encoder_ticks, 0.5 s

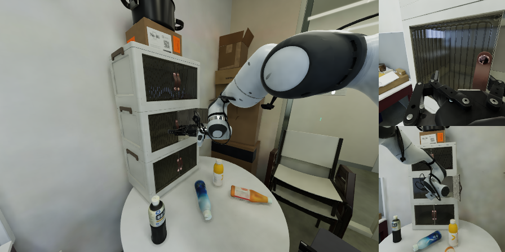R joints 4 35 -15 -98 119 108 47, 805 76 413, 66 75 2, 75 -66 -1, 89. Camera 164 339 612, 82 -51 -25, -53 -85 -1
2091,2450,1874,935,3401,3273,2579,89

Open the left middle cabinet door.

2093,2327,1865,749,3384,3258,2507,89
